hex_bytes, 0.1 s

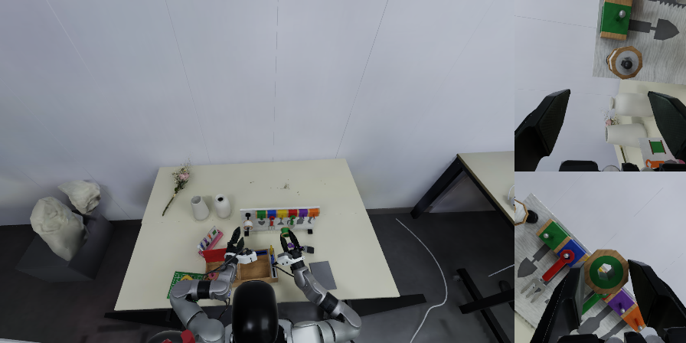R 87 850 398, -33 -29 90, 70 -71 3, 37. L -95 876 412, 22 9 97, 10 99 -11, 75. Camera 1076, -2 76 65, 100 3 0

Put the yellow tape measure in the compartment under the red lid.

84C7978148067FB806FFF7A17AA7C47AD7EA762111
